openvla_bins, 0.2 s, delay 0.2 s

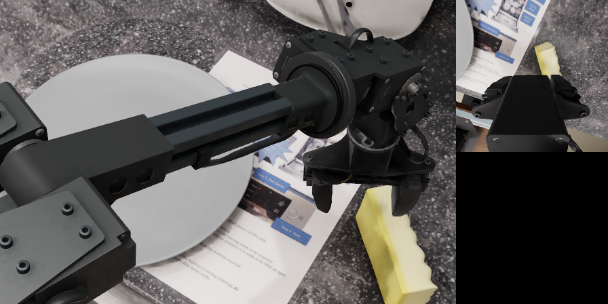R 114 37 553, 5 56 83, 99 5 -10, 52. Camera 579, 0 -55 -83

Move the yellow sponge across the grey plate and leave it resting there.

135 131 127 127 119 118 255
